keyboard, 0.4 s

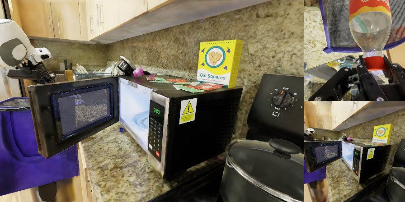R -548 177 788, 0 82 57, -100 -1 1, 31. Camera 385, 1 28 96, 100 -5 0

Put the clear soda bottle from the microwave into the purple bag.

> f1 z39
